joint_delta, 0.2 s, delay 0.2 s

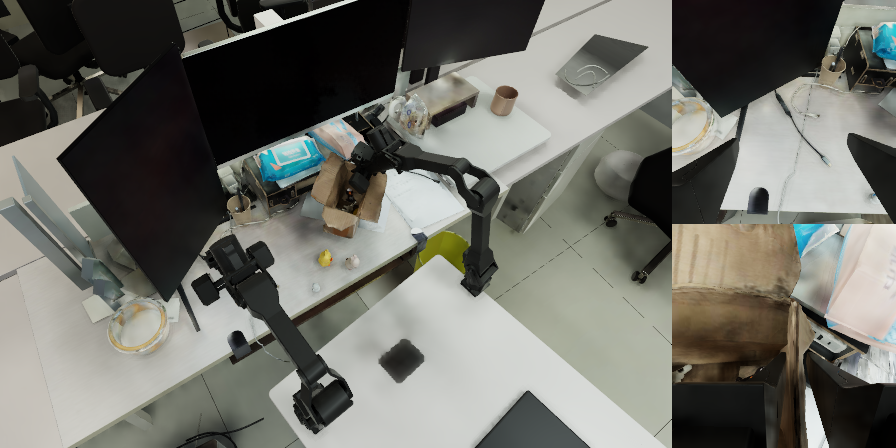R joints 5 105 79 -19 -7 -20, 501 -239 149, 69 19 -70, 41 -90 16, 13. L joints 0 72 80 -49 1 0, 352 298 300, 75 -3 -66, -2 -100 2, 85. Camera -224 422 1230, 45 -36 -82, -62 -78 0

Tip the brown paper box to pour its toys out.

R500491514482501498487
